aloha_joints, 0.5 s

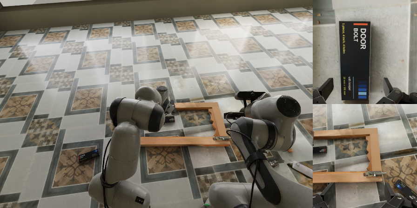R joints -2 -63 -9 -162 -5 128 -6, 355 -296 401, 49 1 -87, -1 -100 -1, 89. L joints -17 36 1 -112 -1 147 68, 588 81 15, -2 0 -100, -99 -11 2, 89. Camera -127 70 1091, 63 4 -77, 4 -100 -2
[-0.290, 0.623, 0.024, -1.955, -0.016, 2.559, 1.188, 1.00, -0.028, -1.102, -0.156, -2.826, -0.091, 2.232, -0.098, 1.00]

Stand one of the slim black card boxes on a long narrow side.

[-0.290, 0.623, 0.025, -1.959, -0.015, 2.582, 1.188, 1.00, -0.028, -1.102, -0.156, -2.826, -0.091, 2.232, -0.098, 1.00]
